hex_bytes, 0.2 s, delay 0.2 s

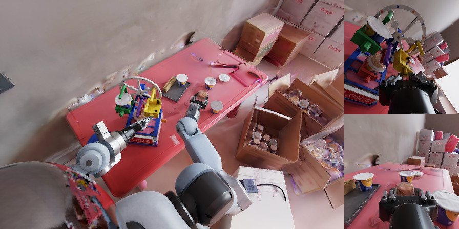R 183 831 691, 38 26 89, 92 -1 -39, 55. L -94 666 424, 51 40 76, 70 -71 -9, 16. Camera 883, 0 83 55, 100 0 0

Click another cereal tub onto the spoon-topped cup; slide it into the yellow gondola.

80880280A800800800DC3800800800800800800FFF
